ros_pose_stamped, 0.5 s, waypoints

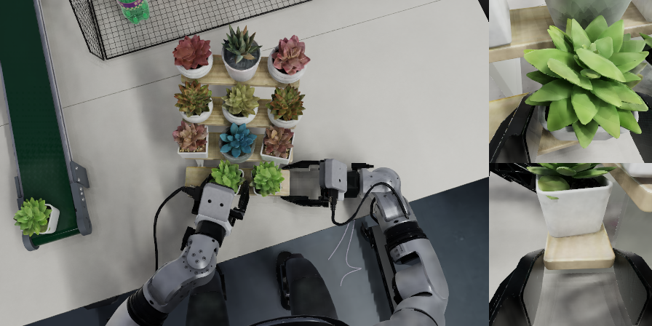R 279 -71 39, 19 96 -19, 98 -19 -1, 51. L 294 36 59, 82 -38 -43, -42 -91 -1, 56. Camera 144 29 825, 23 -3 -97, -14 -99 0
right_pose: {position: {x: 0.2787, y: -0.0713, z: 0.0388}, orientation: {x: -0.596, y: -0.489, z: -0.490, w: 0.407}}
right_gripper: {position: 0.0506}
left_pose: {position: {x: 0.2939, y: 0.0358, z: 0.0593}, orientation: {x: 0.824, y: -0.186, z: 0.524, w: 0.114}}
left_gripper: {position: 0.0559}

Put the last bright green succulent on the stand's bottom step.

right_pose: {position: {x: 0.2787, y: -0.0713, z: 0.0389}, orientation: {x: -0.596, y: -0.489, z: -0.490, w: 0.407}}
right_gripper: {position: 0.0086}
left_pose: {position: {x: 0.2378, y: 0.0879, z: 0.0664}, orientation: {x: 0.817, y: -0.201, z: 0.526, w: 0.128}}
left_gripper: {position: 0.0816}
